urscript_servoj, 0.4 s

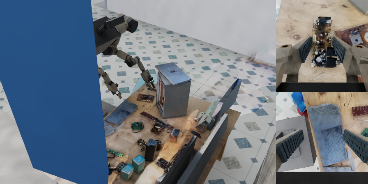R joints 20 104 128 97 22 -44 -103, 194 -1 168, 7 41 -91, 98 -19 -1, 74. L joints 59 107 -82 -96 26 51 -13, 283 411 49, 54 4 -84, 7 -100 0, 41. Camera 1230 -1235 1304, -46 68 -56, 83 56 0
servoj([0.3419, 1.8094, 2.2352, 1.6878, 0.3832, -0.7609, -1.8015]) # right
rq_move(6) # right
servoj([1.0263, 1.8646, -1.4229, -1.6730, 0.4463, 0.8913, -0.2339]) # left
rq_move(116) # left

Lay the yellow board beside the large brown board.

rq_move(1) # right
servoj([1.0272, 1.8225, -1.3962, -1.5835, 0.4732, 0.8272, -0.3240]) # left
rq_move(160) # left
